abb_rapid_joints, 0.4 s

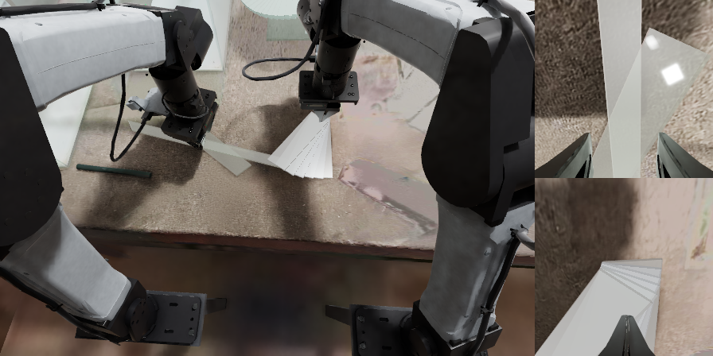R joints 22 125 103 -68 0 21, 390 -72 49, 0 0 -100, 1 -100 0, 0. L joints -11 108 75 -57 0 -87, 334 169 39, -1 0 -100, 97 -23 -1, 40. Camera 46 4 525, 39 5 -92, 6 -100 -3
T_ROB_R: MoveAbsJ [21.9,125.1,102.5,-67.5,0.0,21.3], vmax, fine, tool0;
T_ROB_R: g_MoveTo 0.0;
T_ROB_L: MoveAbsJ [-10.7,108.2,75.3,-57.3,-0.1,-87.1], vmax, fine, tool0;
T_ROB_L: g_MoveTo 40.4;

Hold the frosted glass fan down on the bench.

T_ROB_R: MoveAbsJ [21.9,125.5,101.6,-66.4,0.1,21.3], vmax, fine, tool0;
T_ROB_L: MoveAbsJ [-10.7,108.7,74.4,-55.8,-0.1,-86.9], vmax, fine, tool0;
T_ROB_L: g_MoveTo 39.6;
